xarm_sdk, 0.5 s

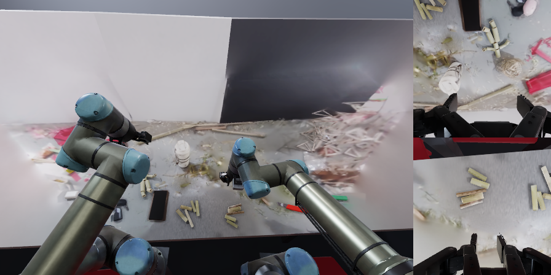R 320 -71 206, 12 1 -99, 0 100 1, 32. L 370 352 417, 46 1 -89, 1 100 2, 88. Camera -123 58 962, 70 1 -71, 4 -100 3
right.set_servo_cartesian([320.2, -70.6, 205.8, 179.6, 7.0, 179.9])
right.set_gripper_position(309)
left.set_servo_cartesian([369.9, 352.4, 416.8, 178.8, 27.2, 178.9])
left.set_gripper_position(850)

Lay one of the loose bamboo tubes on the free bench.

right.set_servo_cartesian([301.1, 15.7, 135.5, 180.0, -0.1, 179.9])
right.set_gripper_position(307)
